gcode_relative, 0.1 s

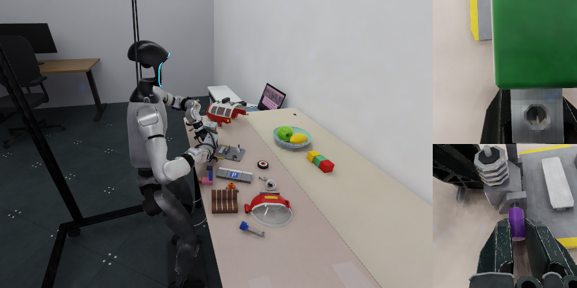R 240 -18 19, 41 77 -49, 82 -55 -18, 11. L 246 54 18, 43 -24 -87, -59 -81 -6, 15. Camera 69 -845 587, 20 83 -53, 97 -23 0

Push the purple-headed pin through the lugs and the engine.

T1 G91 G1 X-1.5 Y-2.0 Z-0.1 A-0.2 B0.1 C-0.4 S0.0
T2 G91 G1 X0.4 Y1.1 Z0.3 A-0.2 B0.1 C-0.2 S0.0
